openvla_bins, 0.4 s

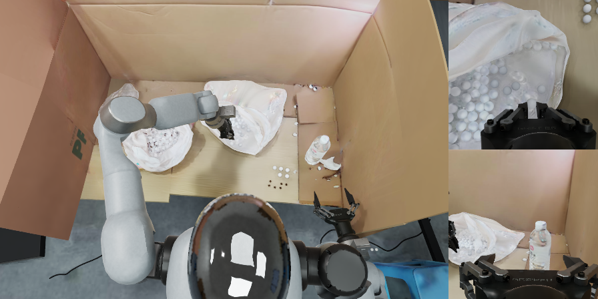R 356 135 1053, -11 -78 62, 99 -11 4, 102. L 40 -53 1343, 38 34 86, -3 93 -36, 14. Camera 1274, 0 -37 -93

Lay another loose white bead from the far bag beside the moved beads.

128 128 128 128 128 128 255 173 184 90 128 112 75 0
